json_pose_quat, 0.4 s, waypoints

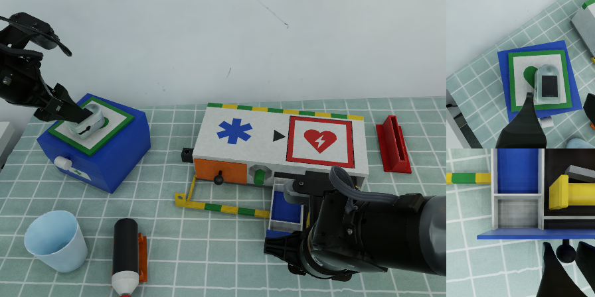R 250 -88 42, 34 -7 -94, -18 -98 1, 28. L 450 292 175, 39 -32 -87, -63 -78 1, 61. Camera 10 22 557, 66 3 -75, 0 -100 -4
{"right": {"position": [0.250, -0.088, 0.042], "rotation": [0.019, 0.981, -0.089, 0.174], "gripper": 0.028}, "left": {"position": [0.450, 0.292, 0.175], "rotation": [0.088, 0.912, -0.320, 0.243], "gripper": 0.061}}

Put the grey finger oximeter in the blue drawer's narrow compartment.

{"right": {"position": [0.248, -0.087, 0.062], "rotation": [0.020, 0.981, -0.088, 0.174], "gripper": 0.026}, "left": {"position": [0.455, 0.288, 0.161], "rotation": [0.088, 0.911, -0.321, 0.243], "gripper": 0.062}}
